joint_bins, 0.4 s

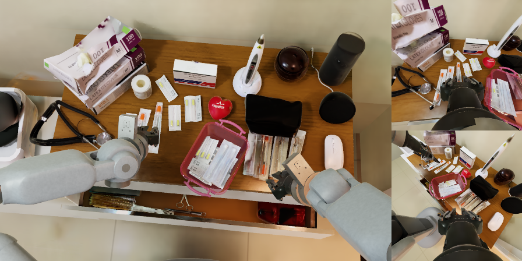R joints -81 -71 26 136 124 -6 -12, 347 -191 131, 30 27 -91, 67 -74 1, 19. L joints 138 38 -84 -121 -140 6 -50, 497 131 68, 55 -15 -82, -12 -99 10, 24. Camera 86 -5 1305, 31 1 -95, 3 -100 0

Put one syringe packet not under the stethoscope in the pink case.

128 128 128 128 128 128 128 50 146 145 134 142 140 114 130 63
